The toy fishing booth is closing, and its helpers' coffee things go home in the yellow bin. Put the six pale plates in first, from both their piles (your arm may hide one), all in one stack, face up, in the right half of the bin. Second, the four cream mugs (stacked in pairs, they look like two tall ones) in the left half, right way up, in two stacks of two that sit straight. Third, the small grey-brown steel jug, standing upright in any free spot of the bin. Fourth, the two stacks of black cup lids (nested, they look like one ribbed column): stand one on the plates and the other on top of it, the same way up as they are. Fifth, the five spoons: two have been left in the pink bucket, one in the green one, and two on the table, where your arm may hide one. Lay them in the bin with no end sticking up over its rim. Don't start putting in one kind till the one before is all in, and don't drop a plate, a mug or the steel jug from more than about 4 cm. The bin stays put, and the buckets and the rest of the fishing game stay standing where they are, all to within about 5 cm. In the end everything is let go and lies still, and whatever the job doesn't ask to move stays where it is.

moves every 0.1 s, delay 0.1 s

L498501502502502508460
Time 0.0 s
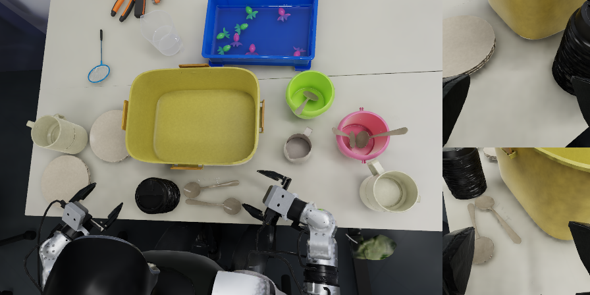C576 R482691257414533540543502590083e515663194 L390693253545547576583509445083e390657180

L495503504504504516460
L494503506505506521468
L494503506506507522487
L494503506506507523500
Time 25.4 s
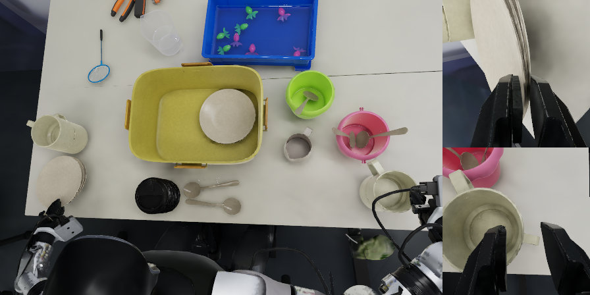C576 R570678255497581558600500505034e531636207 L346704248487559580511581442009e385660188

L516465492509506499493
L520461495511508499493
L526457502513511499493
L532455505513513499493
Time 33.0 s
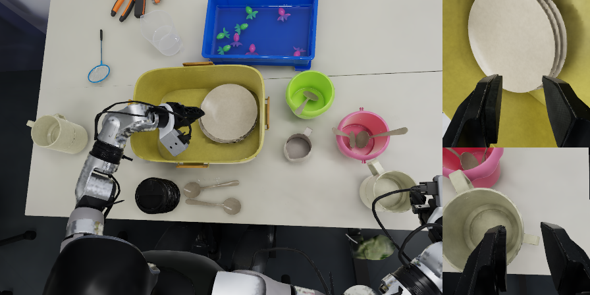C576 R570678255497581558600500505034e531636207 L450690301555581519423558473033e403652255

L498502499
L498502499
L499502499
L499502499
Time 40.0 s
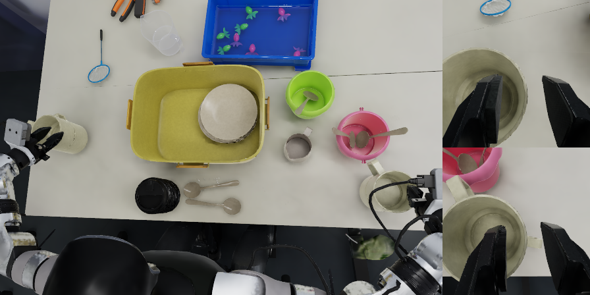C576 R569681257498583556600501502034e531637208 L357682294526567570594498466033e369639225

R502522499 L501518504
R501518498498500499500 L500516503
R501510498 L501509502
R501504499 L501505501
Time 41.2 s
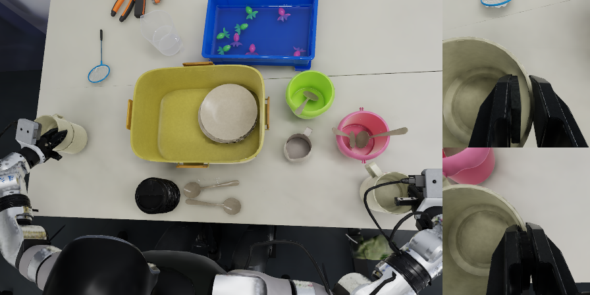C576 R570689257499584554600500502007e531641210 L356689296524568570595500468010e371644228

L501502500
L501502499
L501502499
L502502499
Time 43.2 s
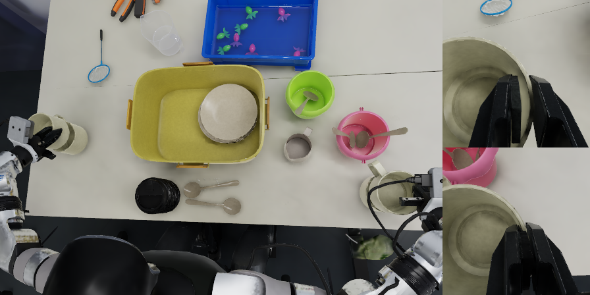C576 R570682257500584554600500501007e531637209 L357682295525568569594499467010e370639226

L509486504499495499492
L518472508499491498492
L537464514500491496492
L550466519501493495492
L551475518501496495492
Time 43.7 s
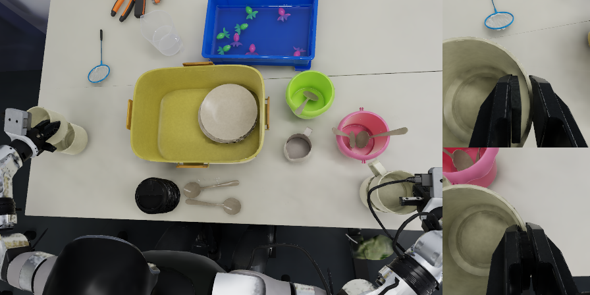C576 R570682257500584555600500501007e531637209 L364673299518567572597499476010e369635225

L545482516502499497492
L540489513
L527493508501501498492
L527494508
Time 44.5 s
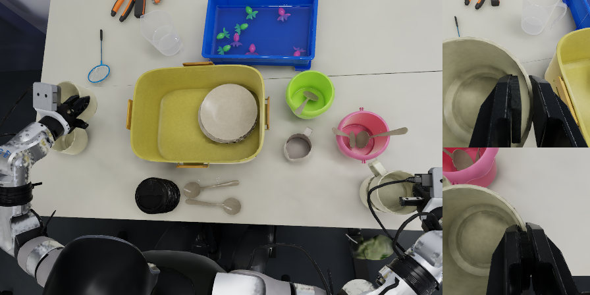C576 R570682257500584555600500501007e531637209 L389663310521562576597496476010e372639234

L533496509501501500492
L543495511502503499492
L529497508
L530498506501501500492e516511517
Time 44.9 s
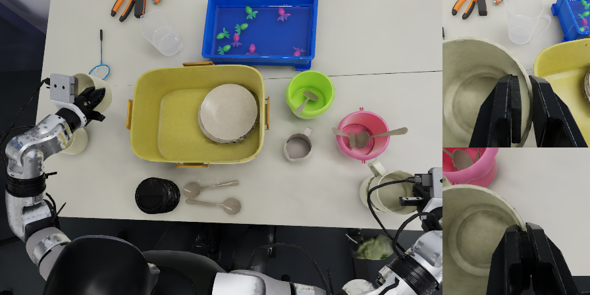C576 R570682257500584555600500501007e531637209 L400661313522560577597496476010e377642240

L535497507e520513519
L545494508503502499492
L528493506503501500492
L530497504502500501492
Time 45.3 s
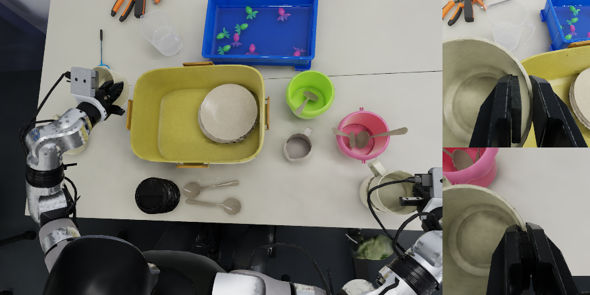C576 R570682257500584555600500501007e531637209 L411660316522559578597496476010e383645247

L536498504
L548499503502501500492
L530499502
L532502499501499501492
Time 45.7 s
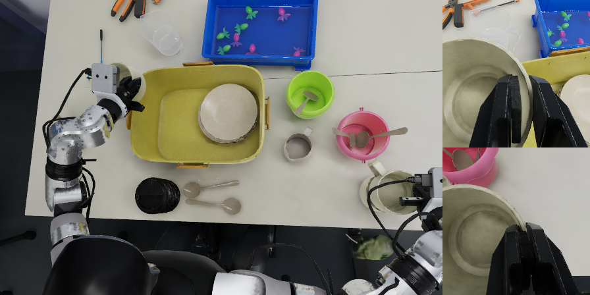C576 R570682257500584555600500501007e531637209 L422661318520558579597497478009e390648251

L536503497502498501492
L548504494502498500492
L531501496
L528508494501498502492
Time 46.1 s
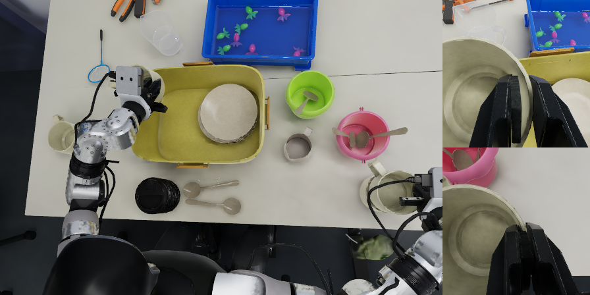C576 R570682257500584555600500501007e531637209 L433663317516558580598497482009e398652253

L529515492500496503492
L537522489499495502492
L525528495498494503492
L516533501497495503492
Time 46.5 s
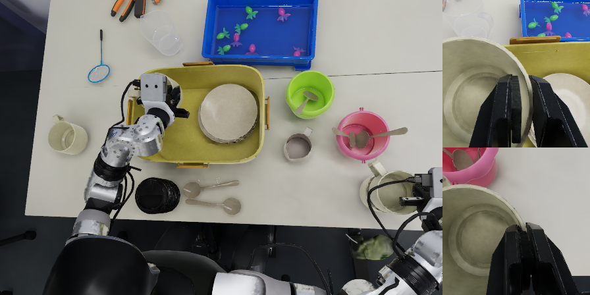C576 R570682257500584555600500501007e531637209 L442670314510560579599498489009e406656253

L511537506496496503492
L512523503
L509523505498500501492
L508527507497500501492
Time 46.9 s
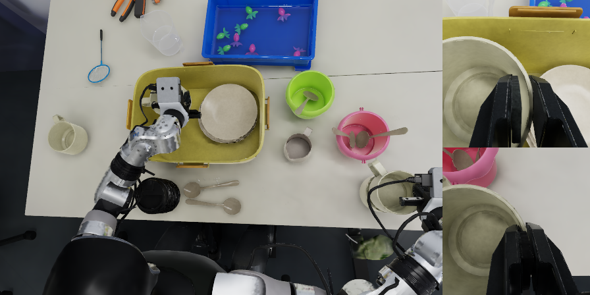C576 R570682257500584555600500501007e531637209 L443682316502565576600500497009e410659252

L508528507497500501492
L507527508497500501492
L507524510498500501492
L507523510498501501492
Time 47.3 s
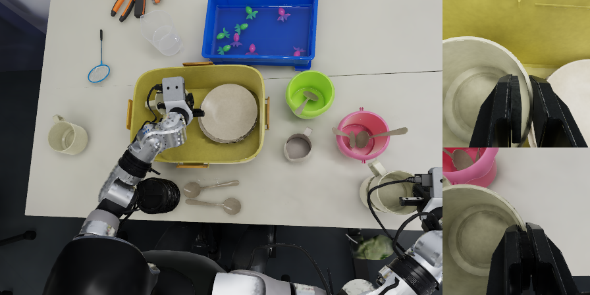C576 R570682257500584555600500501007e531637209 L442693318499569572600500502009e413659252

L506521509498501501492
L507516506
L506512503501502502492
L506508501502503503492
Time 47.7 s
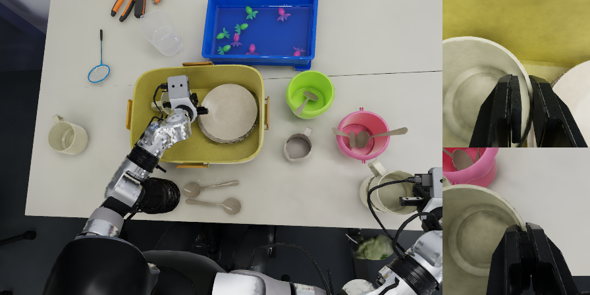C576 R570682257500584555600500501007e531637209 L442702321499572569600498503009e417657253

L506506501502503503492
L506504500501503503492
L506503498500503502492
L506503497500504502492
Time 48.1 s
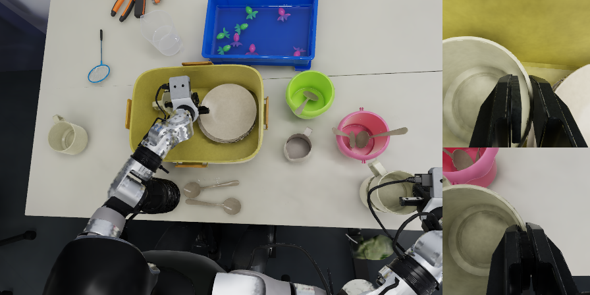C576 R570682257500584555600500501007e531637209 L442703322498571571600499504009e419657253

L506502497500504502492
L506502497500504502514
L506503496500503502514
L506502497500503502510
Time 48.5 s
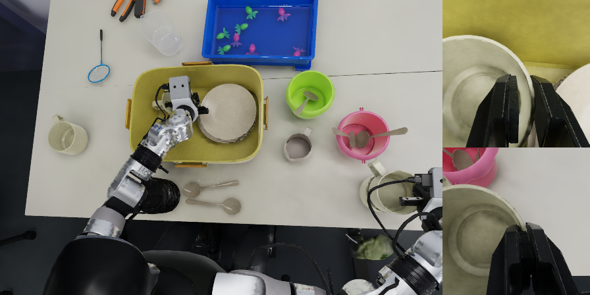C576 R570682257500584555600500501007e531637209 L442704322498571570600499504016e419657253

L510497499501504501500
L508496500
L506497500
L504497501
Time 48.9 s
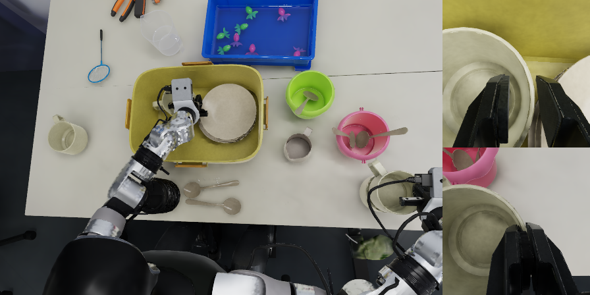C576 R570682257500584555600500501007e531637209 L443705321498571570600501501022e419657253

L502498501
hold
L499495500
L499491500
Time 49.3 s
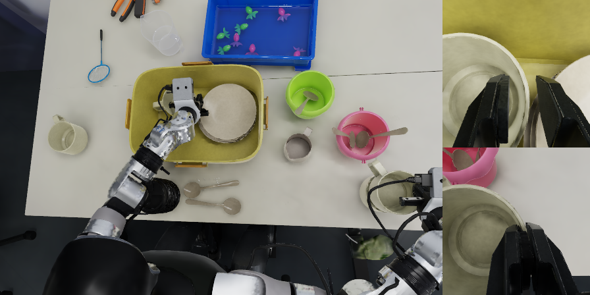C576 R570682257500584555600500501007e531637209 L443704321499571571600501500022e419657253

L500486499
L500485499
L500483499
L500484499
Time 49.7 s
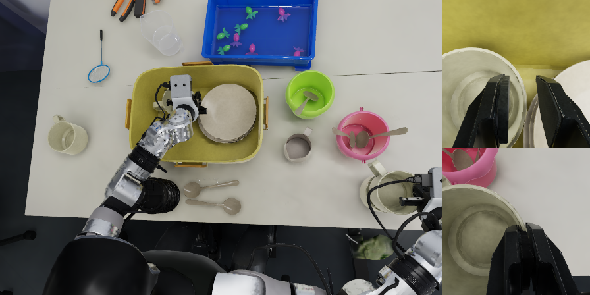C576 R570682257500584555600500501007e531637209 L443699321498570571600502500022e417656254

L500488500
L500494500
hold
hold
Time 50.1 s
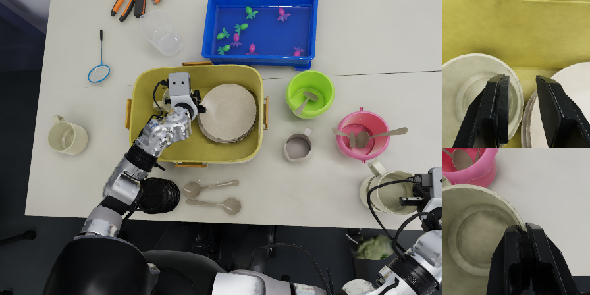C576 R570682257500584555600500501007e531637209 L444695321499570571600502500022e416656254

hold
R488490505500497501493 L499484500500499499512
R475480509500495503493 L499469499500500500512
R465477517502493504493 L491464498500500498507
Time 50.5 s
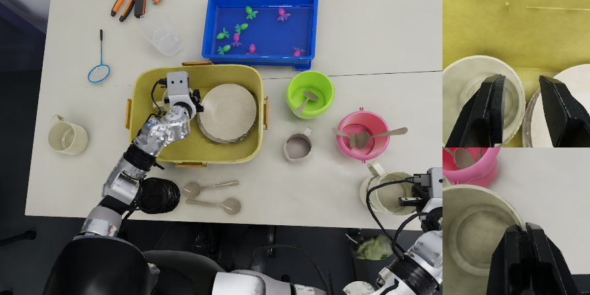C576 R568680257499585553600500502007e531636208 L443692321498570571600502501030e415655254

R462479522504492504493 L482469497500501496500
R461483522504492504493 L476472497500500495500
R474489513503495503493 L485482497500501496500
R474491513503495503493 L482488498499499496500
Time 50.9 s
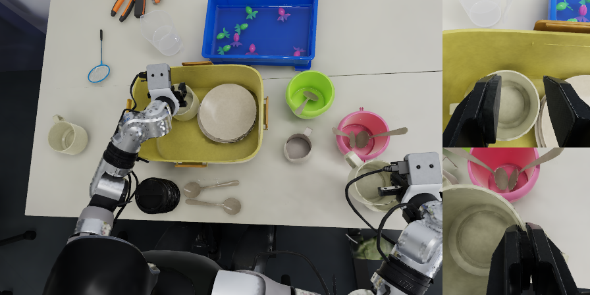C576 R555674264490583555599504512007e531634206 L436681321500569572600500501034e409654255

R472491515503495502493 L471492499499497496500
R464490518503493503493 L462490501499496495500
R474492513502495502493 L475493500499498496500
R474492513502495502493 L478495499499498496500
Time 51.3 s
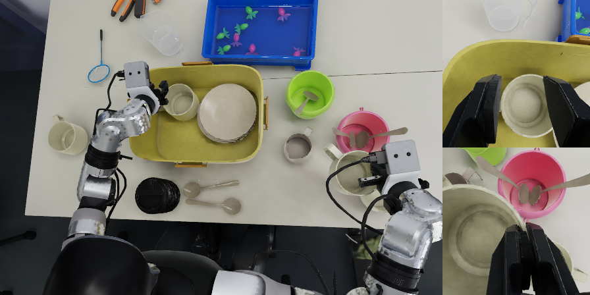C576 R545671269484581556598506519007e531634206 L426677321499570572600496504034e402653254

R470492516503494502493 L474497499498497496500
R463491519503492503493 L465497499499495496500
R474495512502495503493 L477499499499497496500
R474496511501495503493 L476501497499497497500
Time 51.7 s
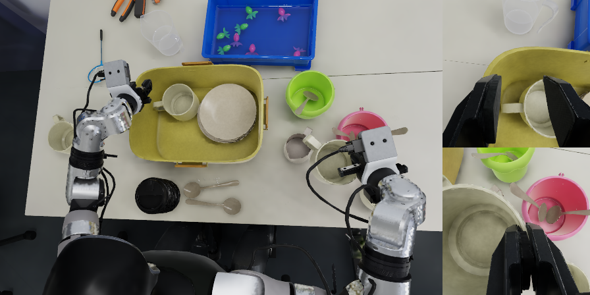C576 R535668275478579557596507526007e531634209 L416675321499570571599493508034e397652253

R470494514502494503493 L471500496499496497500
R463491517502493503493 L463501495499495497500
R474496511501495502493 L476500497499497497500
R475499509500495502493 L474502495499496498500
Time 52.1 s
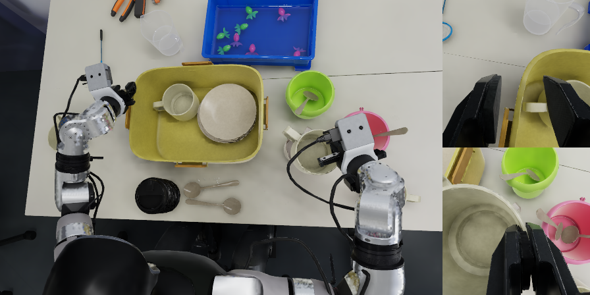C576 R525665280472577558594509534007e531633214 L406675320497571571599492513034e391651250

R472497511501495502493 L468506492499494498500
R465493515502494503493 L459507490499493499500
R465497513501494503493 L461507490500493499500
R467500511500494503493 L460507490500493500500
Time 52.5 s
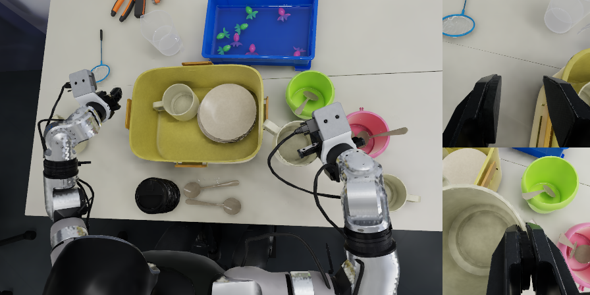C576 R515662285467575558591509540007e531633219 L395678317494572569598491518034e386651246

R467501511501494502493 L460508489500492500500
R477501507500496502493 L471504493500494500500
R473501507501496502493e497501513 L471507491500494500500
R468499510502495501493e495502518 L466511488500493500500
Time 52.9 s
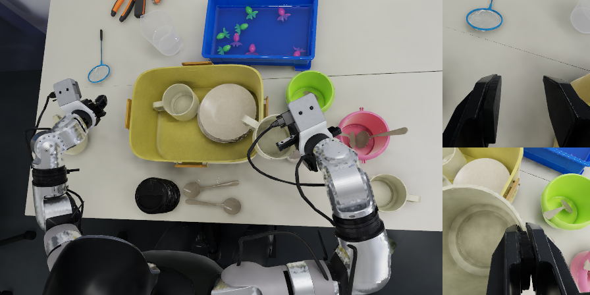C576 R505662289463574556589510545007e530635225 L384681314489573568597492524034e382651241

R457496514503493503493 L459513485500491501500
R469498510502495502493 L471506491501493501500
R472502506500496501493 L470507490500493501500
R470501508502496500493 L466511486500492502500
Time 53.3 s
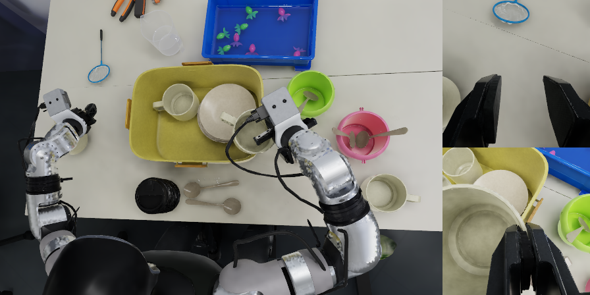C576 R494662292459572556586509551007e527636232 L375685309484573566595493531034e378652237

R460499510503494502493e489504522 L459515482499491503500e494504484
R473499507502496501493e493500514 L471509488500493502500
R470500506502496501493 L469509488501493502500
R463501507503496501493 L467514484500493503500
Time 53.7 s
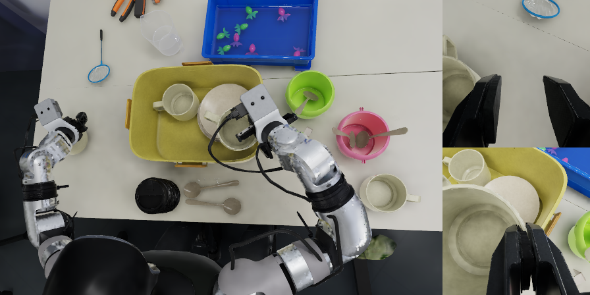C576 R485663295457572555584508554007e524638237 L365689305478574564593495538034e377653233

R455500508504495501493 L460517480499491504500
R469499506503496500493 L470508487500493503500
R469501504504497500493 L481502493501495502500
R465503504504498499493 L489499496501497501500
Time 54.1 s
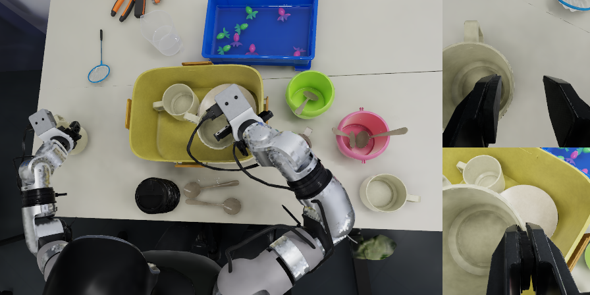C576 R473665296456571555581506558007e519641243 L357694300472574562590498543034e376653230

R454504502505496500493 L491499496
R467500502504497500493 L492500496
R469504501504499499493 L492500496
R465507501504500498493 L494500497
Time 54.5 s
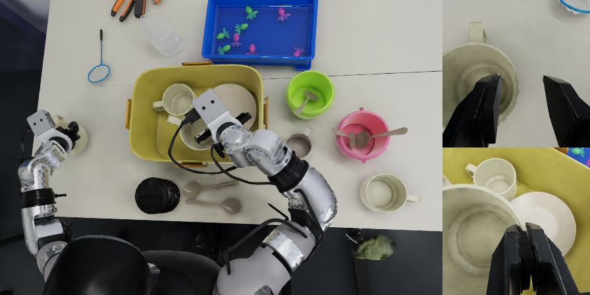C576 R462669297457571556580503560007e513645248 L355694300471573562590498545034e376653229

R456510498504499498493 L496500498
R471504500504500498493 L498500499
R475508502502504498493e473515507
R473514504501508498493e467519506
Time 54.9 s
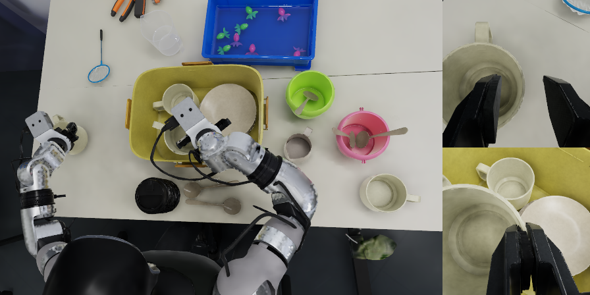C576 R452674296460572557581499559007e505650251 L354694299470573561589498545034e375653229

R471514501500508499493
R479518506499513497493
R477523505496516497493
R480517503497511499493
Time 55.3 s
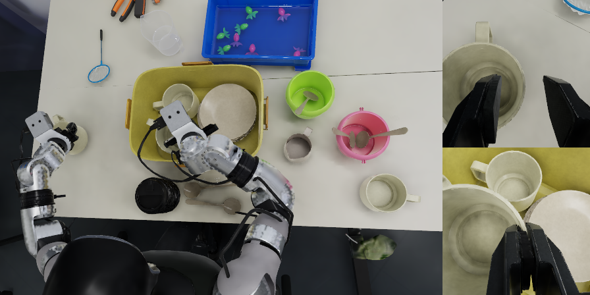C576 R444682296469575559588499548007e495656252 L354694299470573561589498546034e375653229

R484517504497513498493
R484520506496515498493e468508496
R479523504495517499493e463507495
R485521506495517499493
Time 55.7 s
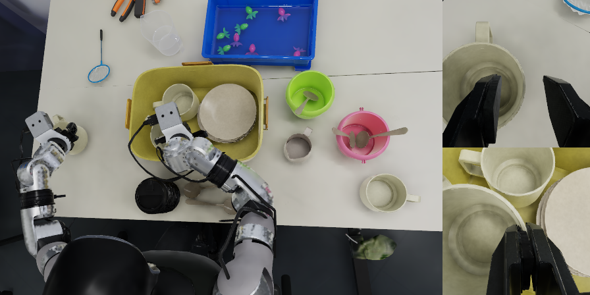C576 R439692296482581556595500531007e485659251 L354694299470573561589498546034e375653229

R489517508496516499493
R486515506496514499493
R487510505500508500493
R490507504502503500493
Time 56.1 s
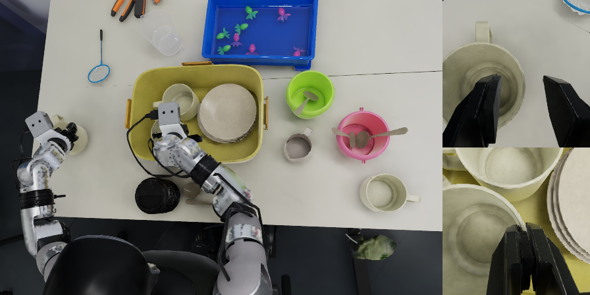C576 R437701297495586551599500510007e476660250 L354694299470573561589498546034e375653229

R491502504504499500493
R490502501504497500493
R489499500503496500493
R490499499502496500493
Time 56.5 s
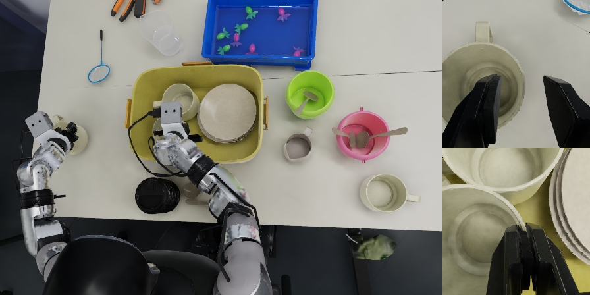C576 R437703299497585552600500506007e475659249 L354694299470573561589498546034e375653229

R491499497502496499493
R491499497502496499493
R491498497502496499515
R491498497501496499515
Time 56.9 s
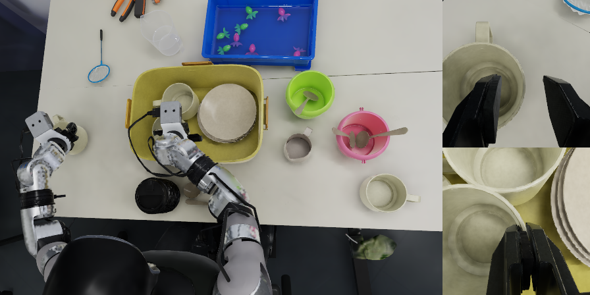C576 R437704300497585553600500506009e474659250 L354694299470573561589498546034e375653229

R491497497501496499511
R491494499502497500500
R494494501502498501500
R496495502
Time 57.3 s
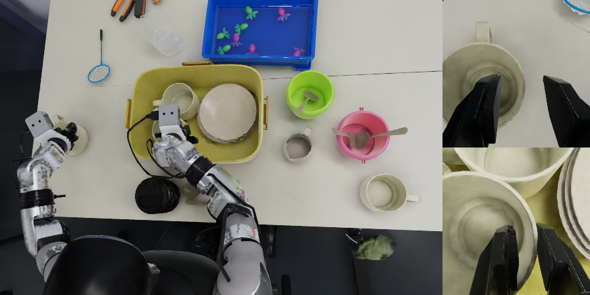C576 R436704298496585552600499509021e474660249 L354694299470573561589498546034e375653229

R497497501
R499498501
hold
R499494500
R500490500
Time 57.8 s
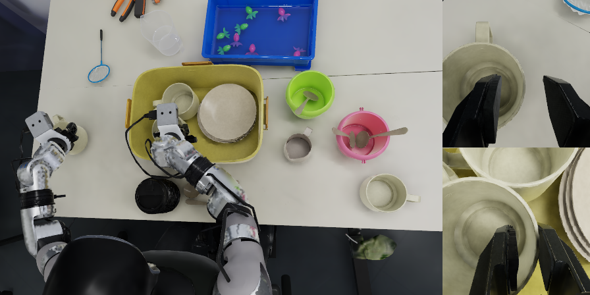C576 R435703299496584554600499509021e474659249 L354694299470573561589498546034e375653229

R499487499
R500487499
R500489499
R500493500
